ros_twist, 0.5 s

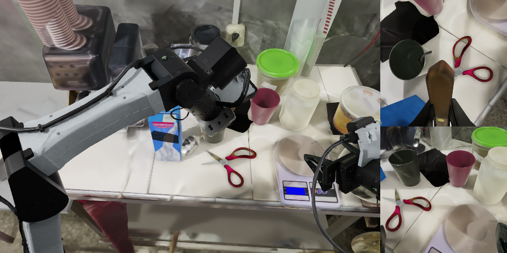R 246 -238 223, 78 45 -43, 50 -86 0, 98. L 311 -3 246, 44 -29 -85, -79 -58 -21, 15. Camera -86 16 721, 61 7 -79, 7 -100 -4

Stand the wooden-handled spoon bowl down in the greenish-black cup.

right_twist: {linear: {x: 0.000, y: 0.000, z: 0.000}, angular: {x: 0.00, y: 0.00, z: 0.00}}
right_gripper: {position: 0.098}
left_twist: {linear: {x: 0.107, y: -0.016, z: 0.019}, angular: {x: -0.28, y: -0.06, z: 0.28}}
left_gripper: {position: 0.000}
